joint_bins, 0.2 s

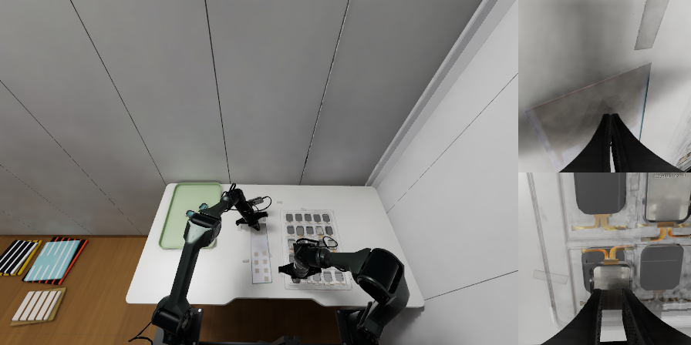R joints 48 105 -43 -1 36 51, 170 -116 39, -1 -1 -100, -1 -100 1, 15. L joints -18 144 -105 -35 65 -1, 389 47 17, -25 -47 -85, 6 -88 47, 0. Camera -78 52 977, 65 0 -76, 1 -100 1

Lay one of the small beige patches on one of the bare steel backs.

128 130 129 128 126 129 28 128 128 128 128 128 128 0
